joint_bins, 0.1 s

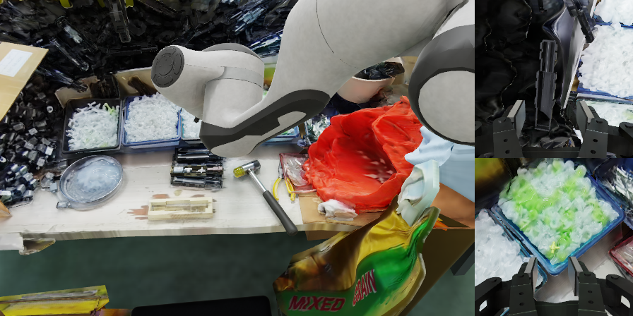R joints 50 40 -7 -93 -43 129 70, 579 -61 114, 48 -37 -79, -65 -76 -4, 31. L joints -19 52 -5 -45 8 106 15, 768 191 262, 17 1 -99, -98 -12 -16, 50. Camera -124 -13 727, 69 -4 -72, -8 -100 -2

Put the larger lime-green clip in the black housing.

125 130 129 131 132 127 127 94 128 128 128 128 128 128 128 149
